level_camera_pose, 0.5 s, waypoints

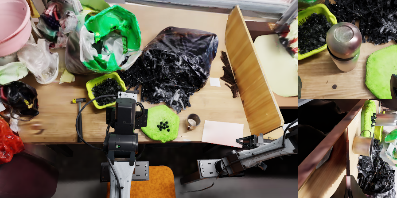R 491 785 235, -88 41 25, -39 -91 13, 3. L -21 636 301, 1 67 74, 100 0 -2, 97. Camera 854, 8 87 49, 100 -9 0
R623696309412541525461409513003 L495659325501567574600500498097

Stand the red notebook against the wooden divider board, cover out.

R632681316446562557434427517000 L495659325501567574600500498098
